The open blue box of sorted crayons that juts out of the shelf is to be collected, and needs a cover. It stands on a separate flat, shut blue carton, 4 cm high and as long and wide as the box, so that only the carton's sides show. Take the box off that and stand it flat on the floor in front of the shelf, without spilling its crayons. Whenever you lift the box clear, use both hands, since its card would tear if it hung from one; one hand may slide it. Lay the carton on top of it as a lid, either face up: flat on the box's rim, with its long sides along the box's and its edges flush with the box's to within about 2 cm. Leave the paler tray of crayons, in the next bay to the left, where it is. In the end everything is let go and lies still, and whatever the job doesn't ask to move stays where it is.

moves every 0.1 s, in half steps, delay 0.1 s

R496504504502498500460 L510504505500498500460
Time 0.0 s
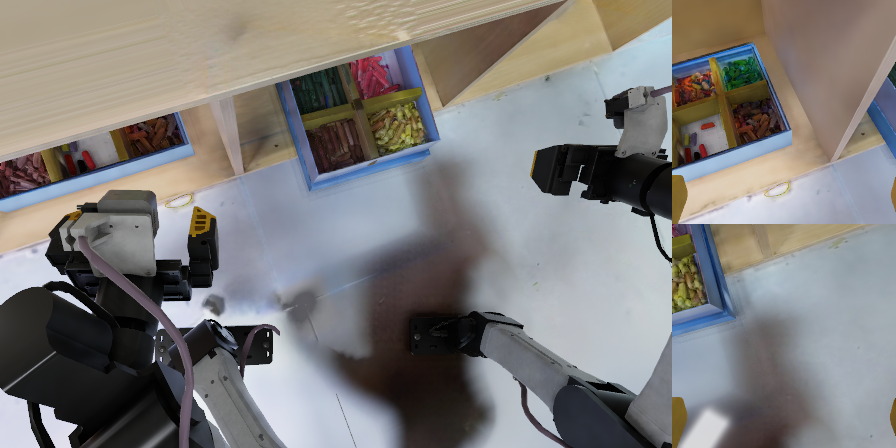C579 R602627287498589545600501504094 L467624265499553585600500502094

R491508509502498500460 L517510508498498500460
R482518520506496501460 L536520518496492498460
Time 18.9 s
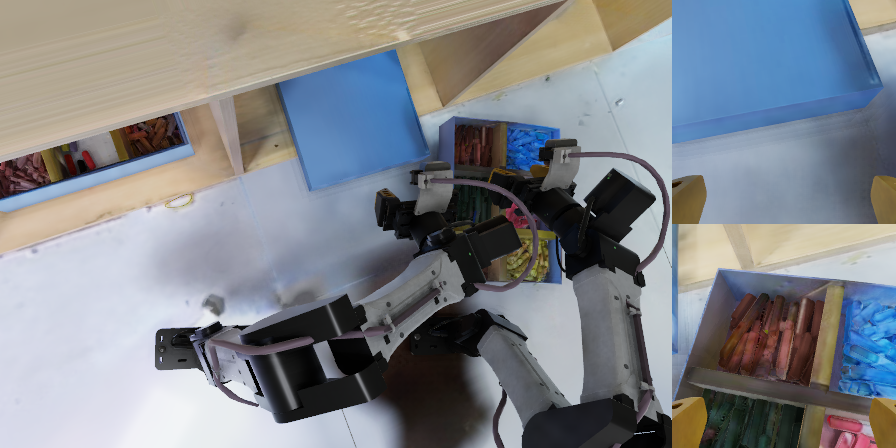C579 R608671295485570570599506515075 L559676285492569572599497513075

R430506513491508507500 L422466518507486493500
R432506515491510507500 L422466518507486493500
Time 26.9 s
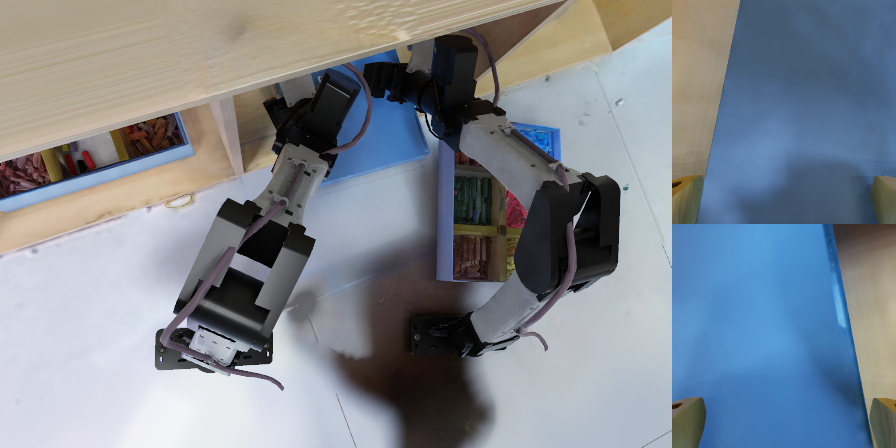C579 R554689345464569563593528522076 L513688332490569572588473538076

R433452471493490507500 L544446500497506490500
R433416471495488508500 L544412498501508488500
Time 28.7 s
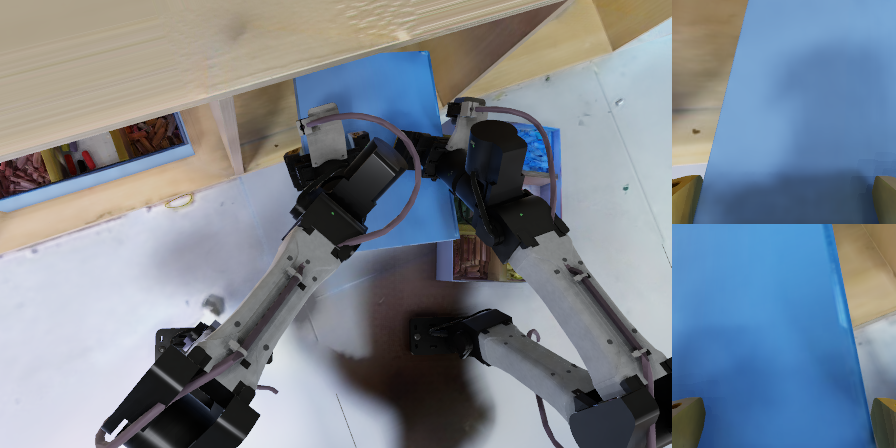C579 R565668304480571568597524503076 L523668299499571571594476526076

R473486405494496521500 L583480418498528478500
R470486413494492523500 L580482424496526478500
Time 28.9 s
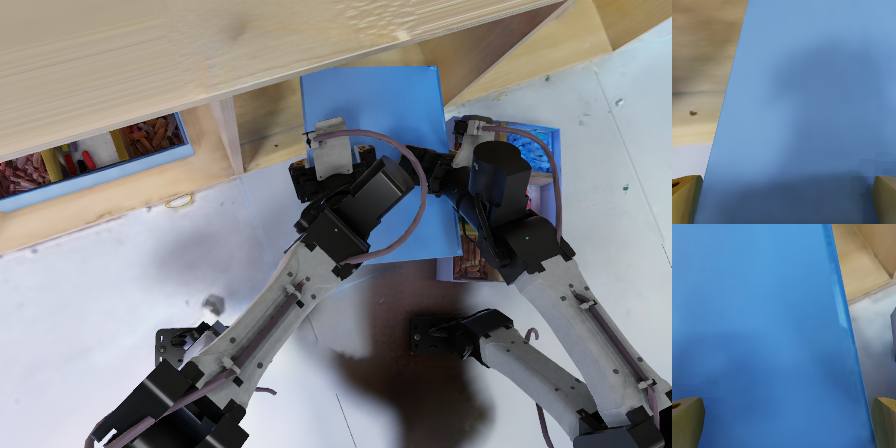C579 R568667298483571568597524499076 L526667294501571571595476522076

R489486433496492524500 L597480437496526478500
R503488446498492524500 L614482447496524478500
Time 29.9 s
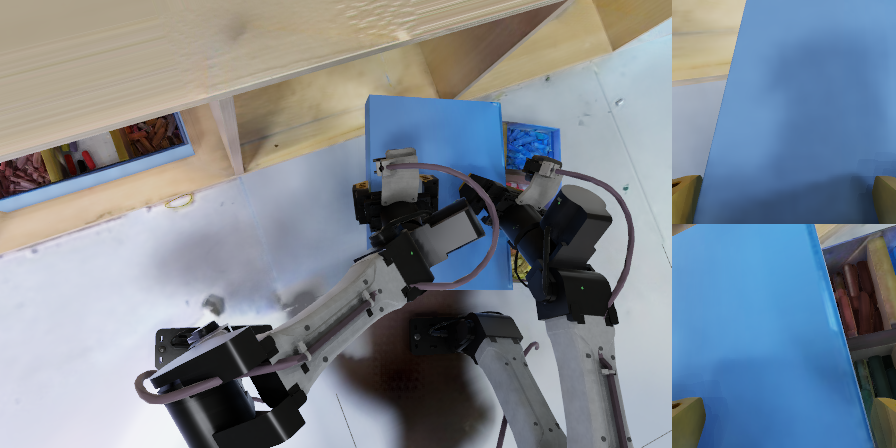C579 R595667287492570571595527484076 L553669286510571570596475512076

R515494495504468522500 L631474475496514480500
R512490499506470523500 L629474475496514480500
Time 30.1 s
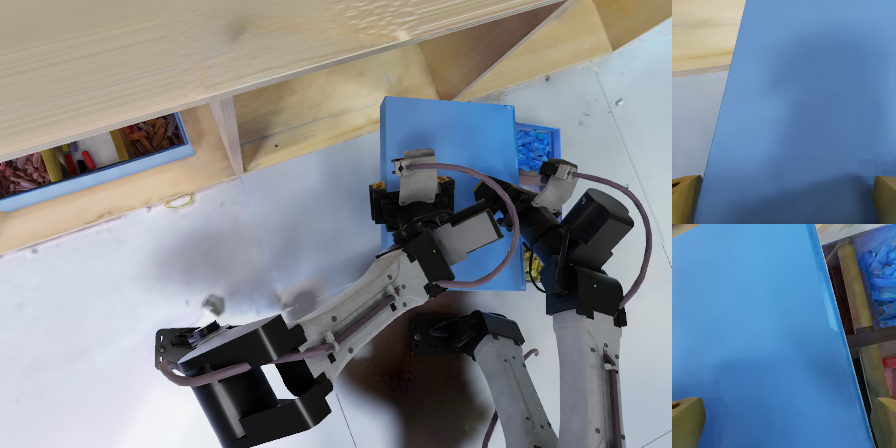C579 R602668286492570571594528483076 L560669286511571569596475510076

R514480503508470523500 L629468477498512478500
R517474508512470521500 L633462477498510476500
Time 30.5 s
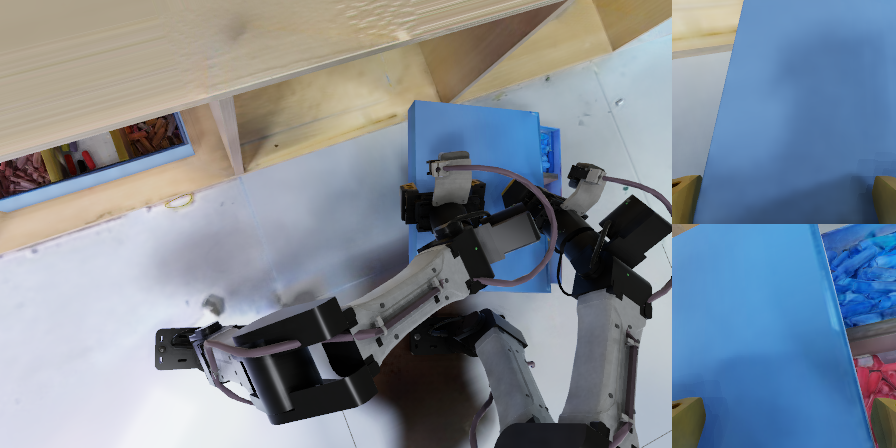C579 R616669285491571570594529482076 L573670287512572568597476508076

R519478514514474521500 L633470473496510476500
R513480513514476521500 L626472470496510476500
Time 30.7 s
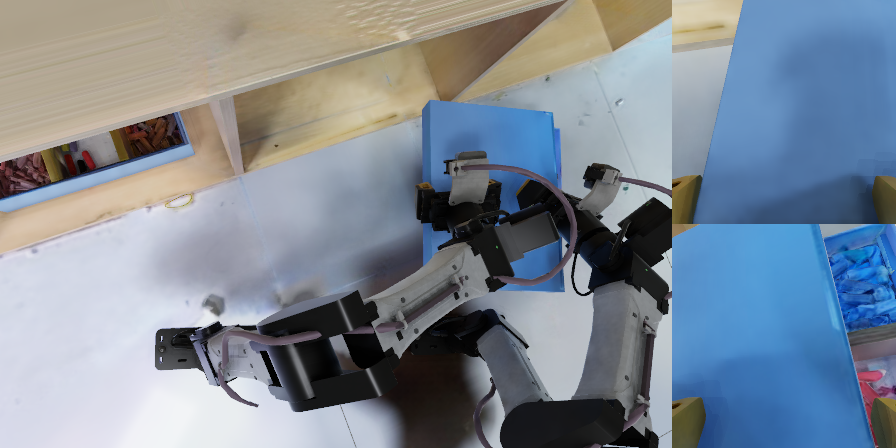C579 R623669286491570571594529483076 L580670287513572569597476507076

R509494513512478521500 L616484469498510478500
R503504512512480521500 L605492470498508480500
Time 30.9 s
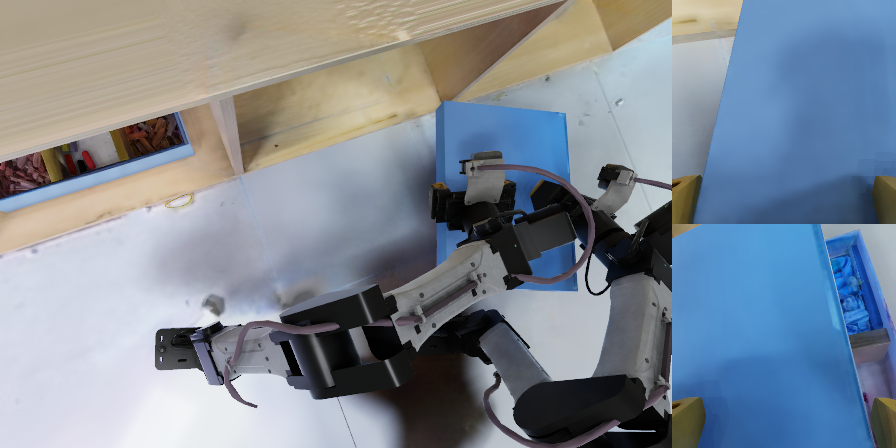C579 R629669286491570571594529483076 L587671287513572568597475507076

R487506513510480521500 L588492468498508480500
R477510512510482519500 L569496473500506482500
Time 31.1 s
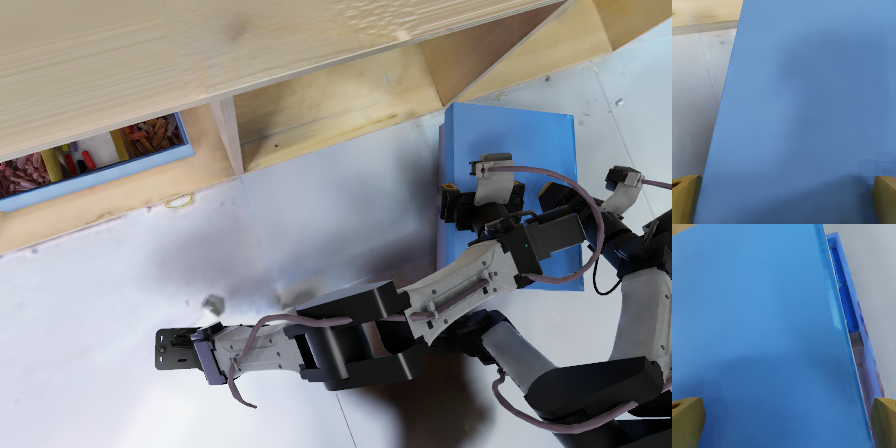C579 R633671286491570571594529484076 L591673288513571569597476507077

R473510513510486517500 L559500476498506482500
R475514510508488519500 L556504477500506482500
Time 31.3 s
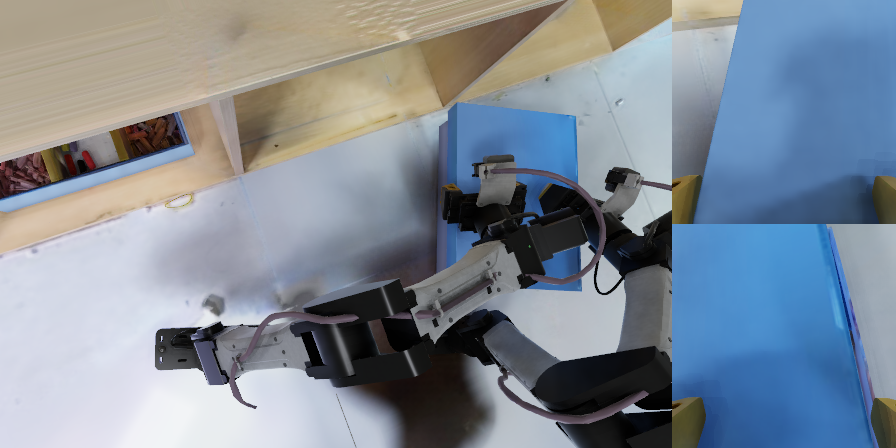C579 R635673286490569571595528486076 L593674288513571570596475507077

R474518503504490519500 L544504478499506486500
R474520499502490518500 L534508479499506490500
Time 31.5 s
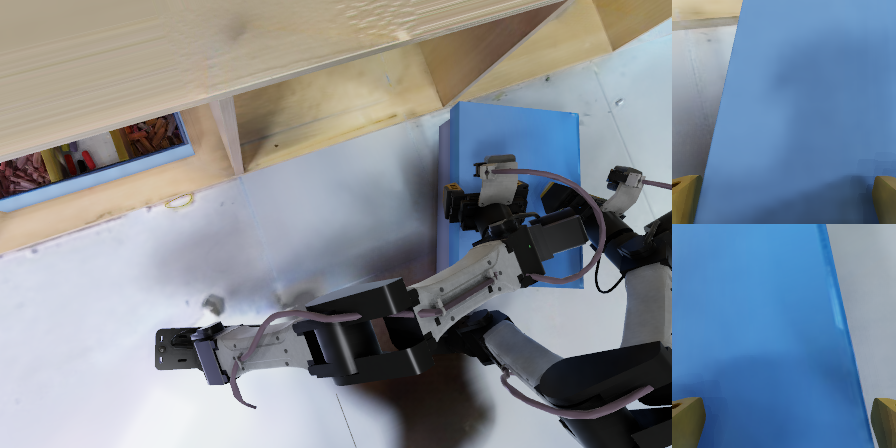C579 R636673287490569572595527487076 L594674288514570571596474507077

R474518497500492516500 L528512479497508492500
R476516498500492516500 L522514482497508494500
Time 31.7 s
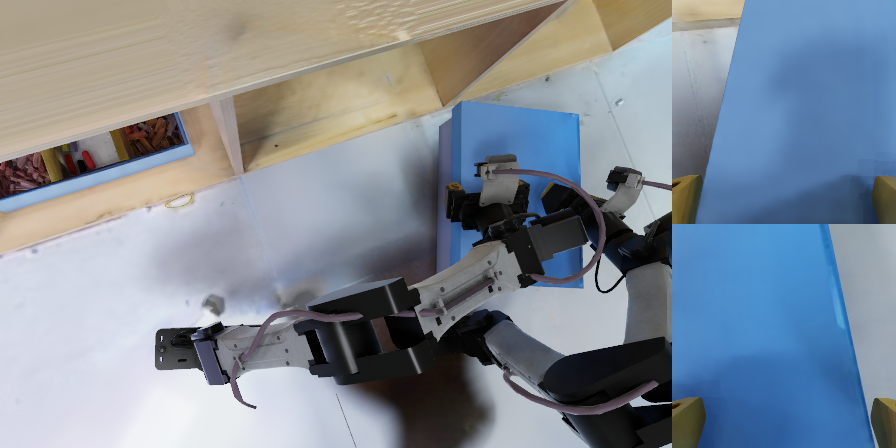C579 R637674287490569572595527487076 L594674289514569571596473507077

R474514497500494516500 L518516480497506494500
R478512498500494516500 L512514481496508496500
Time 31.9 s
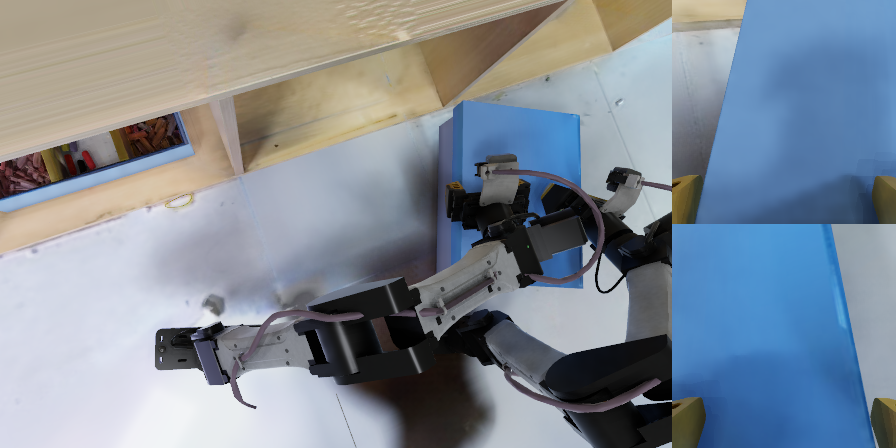C579 R637675287490569572595527488076 L595675289515568572596472507077

R480508496499494514500 L506512482496508498500
R482506496499494514500 L504510482496508498500
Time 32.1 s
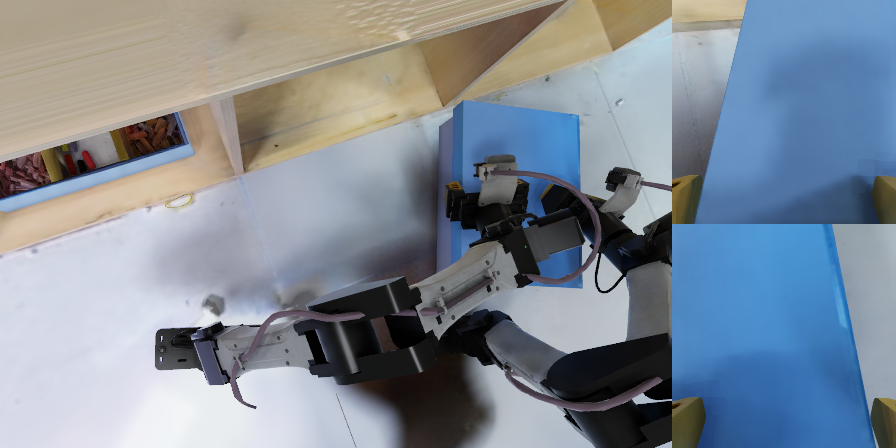C579 R637675286489569572595527488076 L595675289515567573595471507077

R482502498501494514500 L504508482494508499500
R484500500501496512500 L504506482494508499500
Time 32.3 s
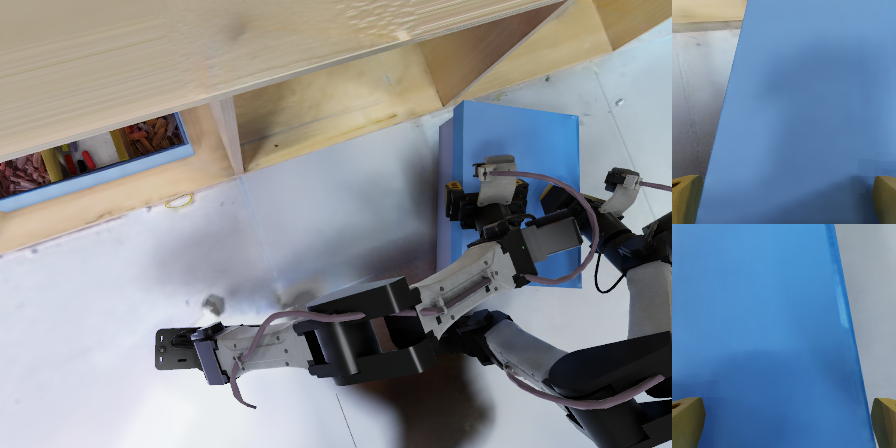C579 R637676286489569572596527489076 L595675289516566573595470506077

R484500500501496512500 L504506482494508499500
R484500500499496512500 L504506482494508499500
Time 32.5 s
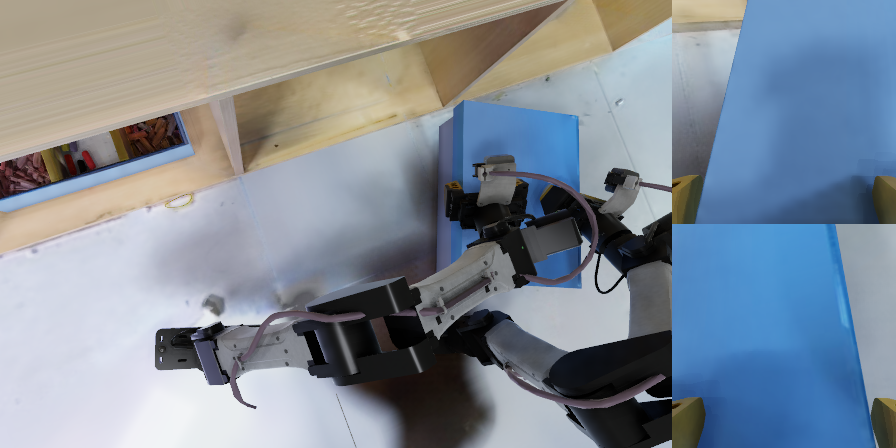C579 R637676286489569572596527489076 L595676289516566573595470506077

R482500500499496512500 L504506482494508501500
R484500500499496512500 L504506482494508501500
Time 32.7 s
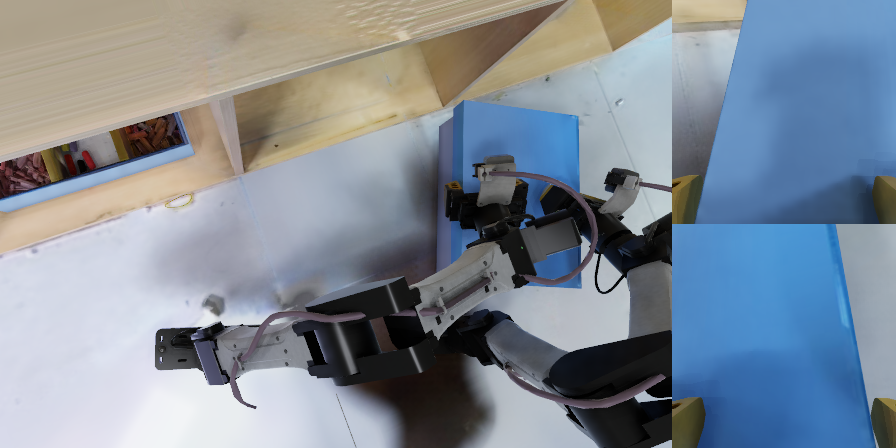C579 R637676286489569572596527489076 L595676289516566573595470506077

R484500500499498512500 L504506482494508499500
R484498500499498512500 L504506482494508501500
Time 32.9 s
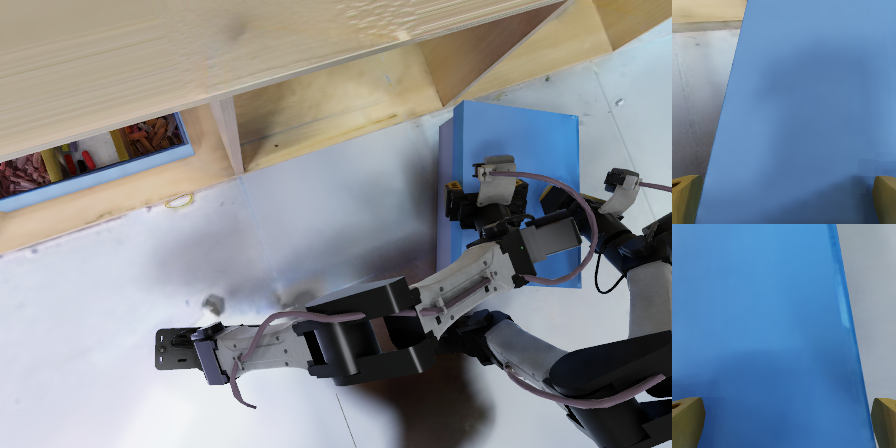C579 R637676286488569572596527490076 L595676289516566573595470506077

R484500500499498514500 L504506482494508501500
R484500500499498512500 L504506482494508501500
R484498500499498512500 L504506482494508501500
R484498500499498512500 L504506482494508501500
R484500500499498512500 L504506482494508501500
R496496500499498512500 L494500481494508501500
R506492499499498512500 L481494484494506501500
R528478501501498512500 L461478486494506501500
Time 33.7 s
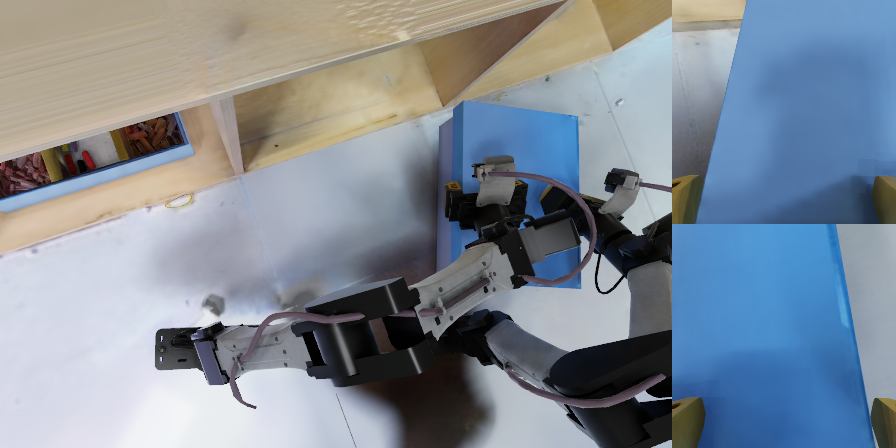C579 R637676286487569571595529490076 L595676289517567573595470506077

R550464501501498508500 L444460494
R562430506 L440426502
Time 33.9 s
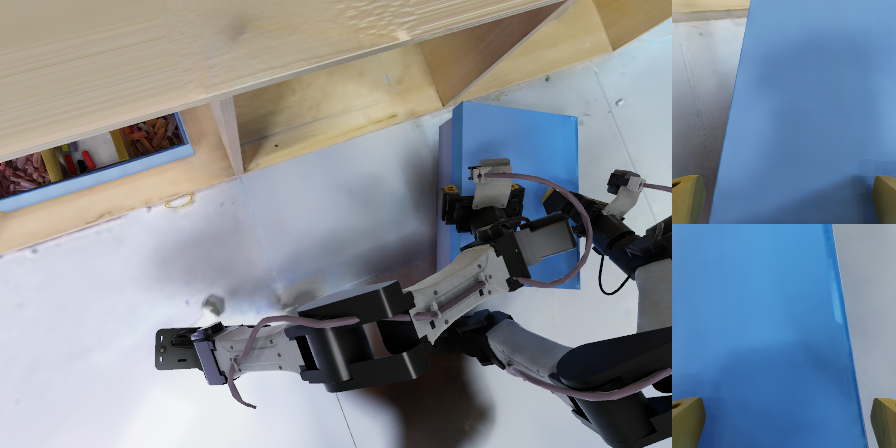C579 R639675285484569570594533489076 L592676287519569570595470504077

R559404510 L441392512
R545408511504498496500 L452378521507496495500
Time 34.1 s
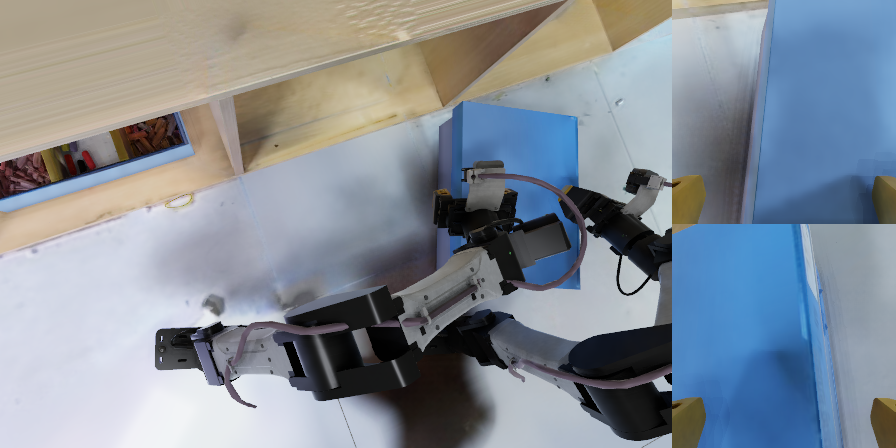C579 R643670285483569570593535489076 L588674285518572567596473503077

R537424510 L464384523509496491500
R520460502 L482412520511496491500
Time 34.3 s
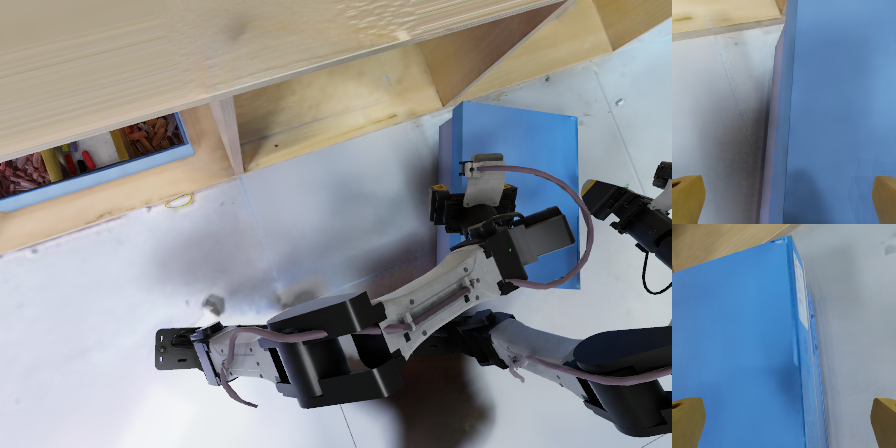C579 R647662286484568571594533490076 L584667285518573567596474503077

R512482501 L492434517511496493500
R506494499 L494446516509494493500
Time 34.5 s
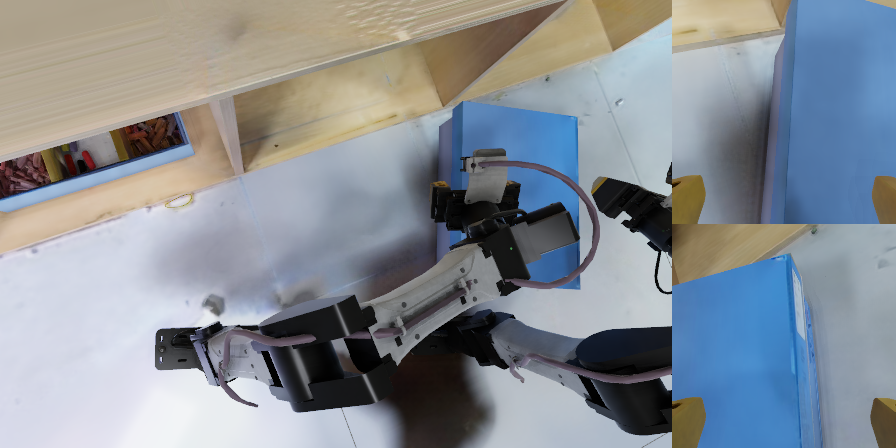C579 R648659287484568572594532491076 L583664286518572567596473502077

R504496498 L494448518509494493500
R504494498 L494448518511494491500
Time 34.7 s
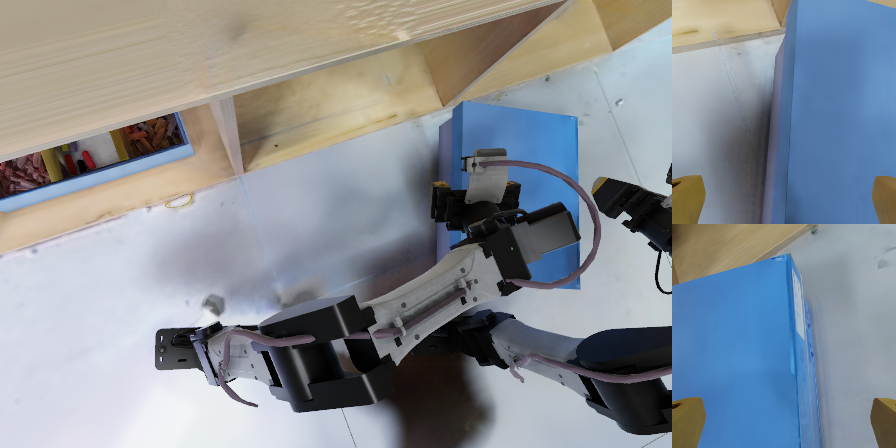C579 R648659287484568572594532491076 L583664286518572566596473502077

R504494498 L494450518511494493500
R504494498 L492450517511494493500
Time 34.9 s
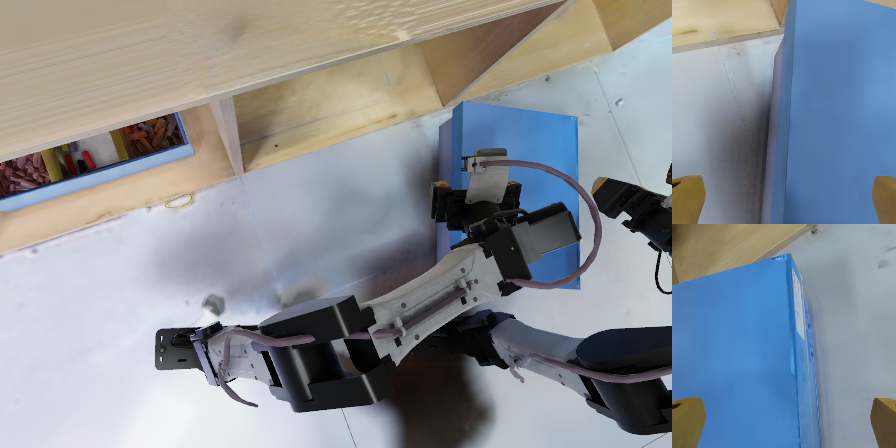C579 R648659287484568572594532491076 L583664286519572566596473502077

R504494498 L492450517511494493500
R504494498 L492450517511494493500
R506494501 L494450518511494493500
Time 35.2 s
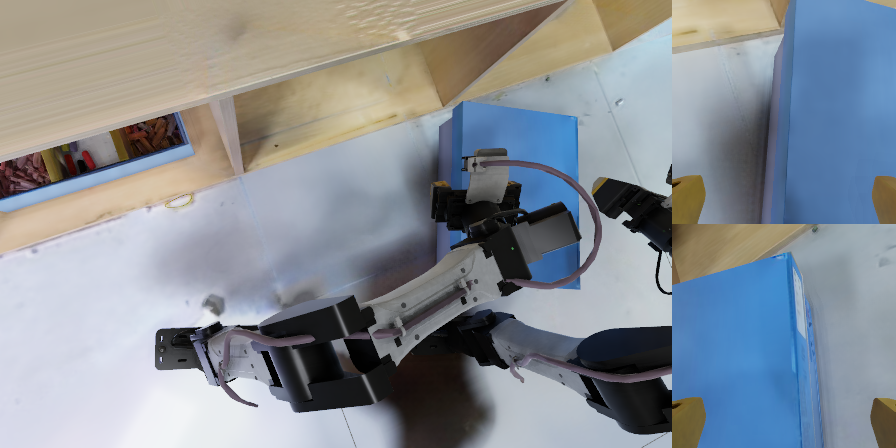C579 R648659287483568571594533491076 L583664286519572566596474502077

R504496500 L492450517511494493500
L492450517511494491500
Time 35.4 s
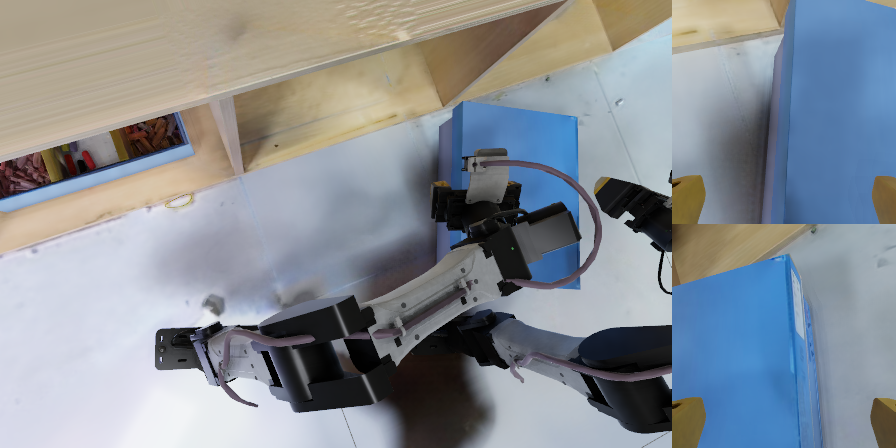C579 R649659287483568571594533491076 L583664286519572566596474502077

L492450517509494491500
L492450517509492493500
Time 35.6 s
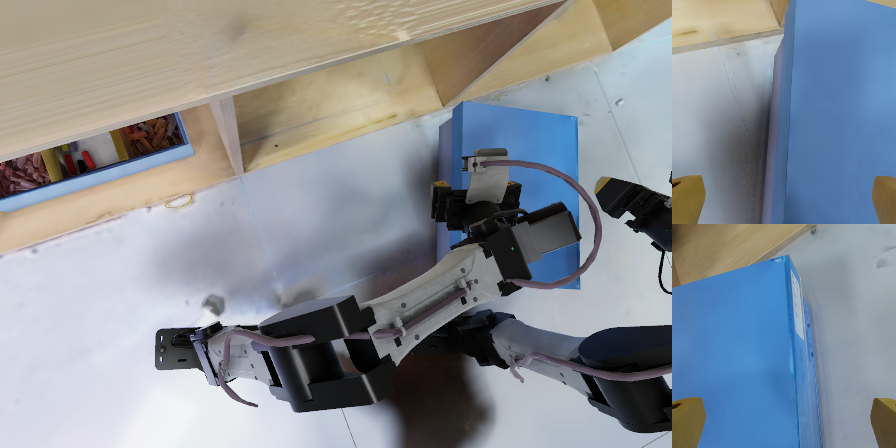C579 R649658287483568572594533491076 L583664286519572566596474502077

L500500500500500500500
L500500500
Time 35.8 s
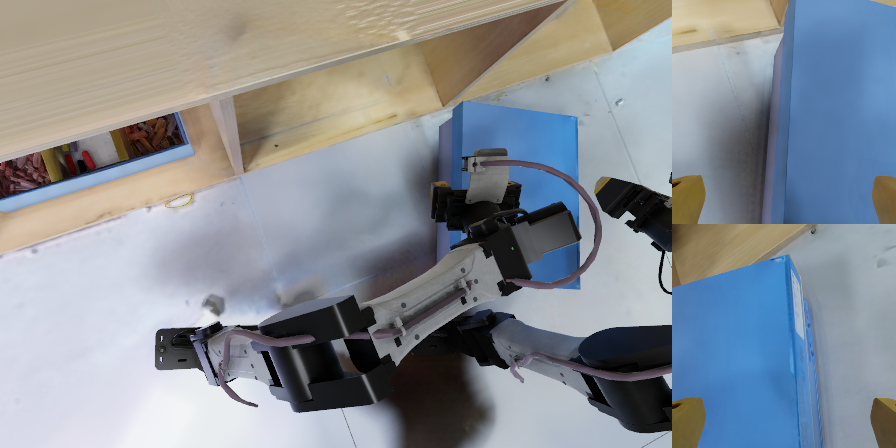C579 R649659287483568571594533490076 L583664285519573566596474501077

hold
L495496508
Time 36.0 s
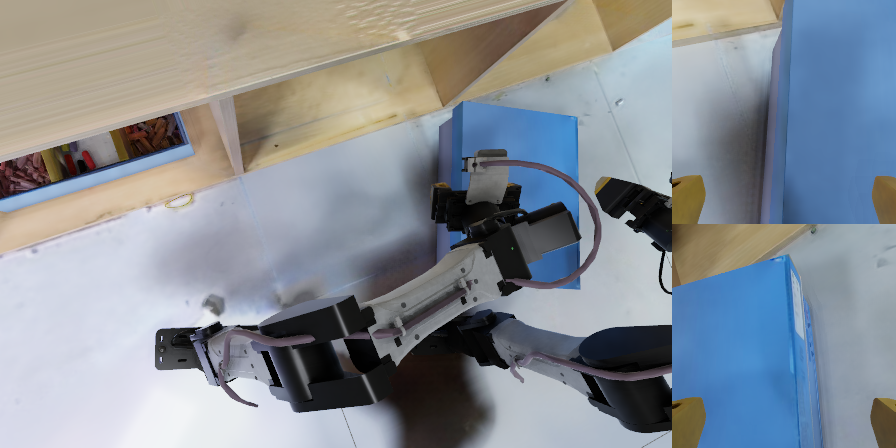C579 R649658287483568571594533490076 L584664285520574565596473501077

L495492510504496500500
L493492509506496501500
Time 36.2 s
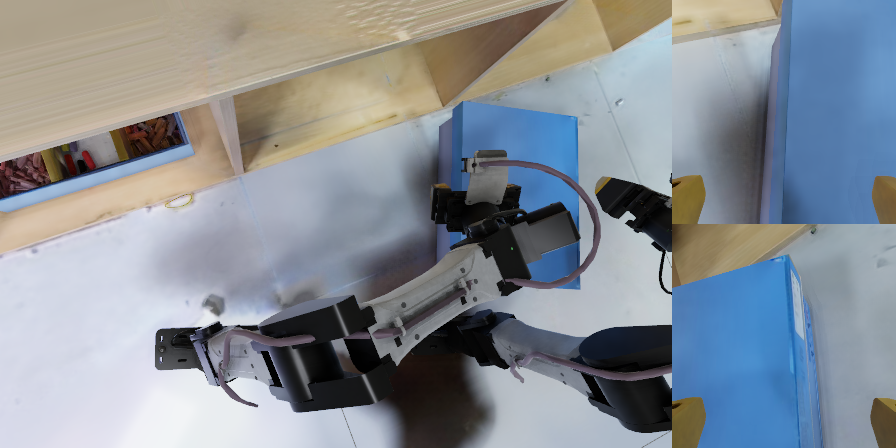C579 R649658287483568571594533490076 L584665285520574564596473501077

L493490509506496501500
L493492511506496503500
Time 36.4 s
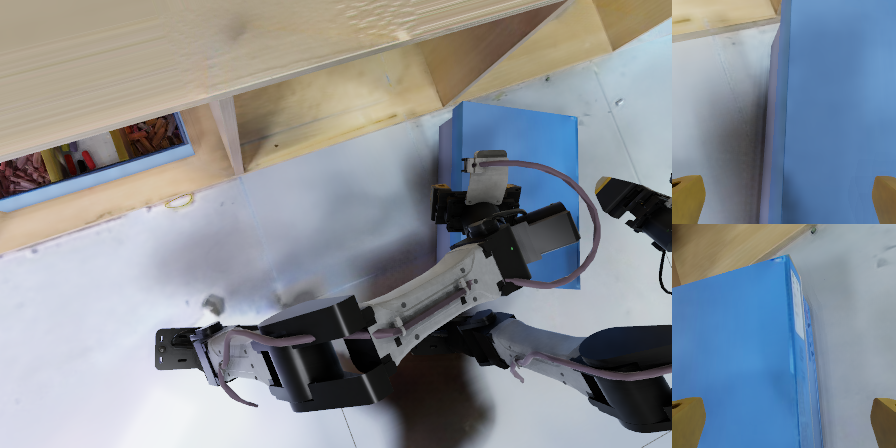C579 R649658287483568571594533490076 L584665285520574564596473501077

L493490511506496501500
L493490511506494501500
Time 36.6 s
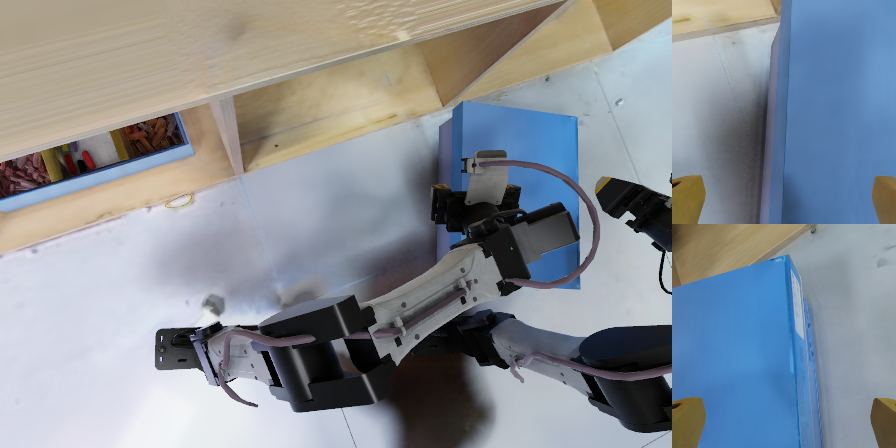C579 R649658287483568571594533490076 L584665284520574564596473501077

L493490511506494501500
L493488511506494501500
